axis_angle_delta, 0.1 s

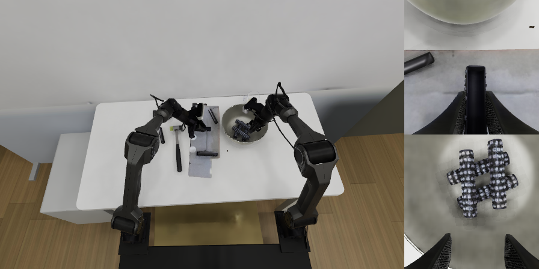R 399 -206 130, 15 18 -97, 70 -71 -2, 45. L 438 25 57, -4 -64 -77, -100 7 -1, 20. Camera -131 38 1007, 49 -1 -87, -3 -100 -1

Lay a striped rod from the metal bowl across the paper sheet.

right position: -0.2 0.8 -2.5; rotation: 0.04 0.49 0.87 5.5; gripper: 4.6
left position: 0.0 0.0 0.0; rotation: -0.94 -0.10 0.34 0.1; gripper: 1.4
